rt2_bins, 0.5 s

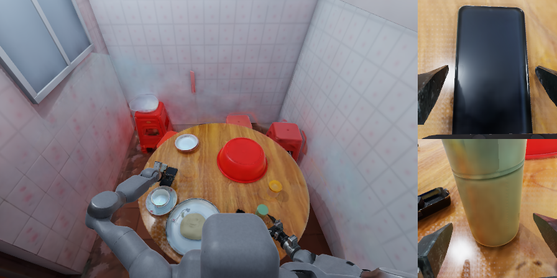R 374 -252 35, 81 47 -36, 51 -86 0, 88. L 665 374 25, 56 -14 -82, -23 -97 1, 88. Camera -75 57 1192, 69 2 -72, 3 -100 0

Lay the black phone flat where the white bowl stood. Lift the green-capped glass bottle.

0 137 133 125 128 128 128 0 128 128 122 129 128 128 0
